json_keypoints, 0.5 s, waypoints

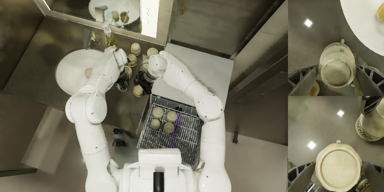R 473 96 46, -17 39 -90, 91 41 0, 64. L 511 197 52, -1 0 -100, 91 41 -1, 56. Camera 80 46 1135, 31 2 -95, 3 -100 -1
{"right": {"points": [494.0, 48.7, 154.8, 434.5, 78.6, 46.4, 511.7, 112.9, 46.4]}, "left": {"points": [511.6, 197.0, 172.1, 545.4, 212.0, 51.8, 476.5, 181.1, 52.3]}}

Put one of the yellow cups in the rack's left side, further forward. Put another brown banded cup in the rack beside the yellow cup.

{"right": {"points": [485.8, 42.8, 201.3, 431.2, 75.2, 93.1, 498.4, 104.7, 92.9]}, "left": {"points": [503.4, 190.1, 221.4, 531.7, 203.4, 101.1, 472.7, 176.4, 101.7]}}
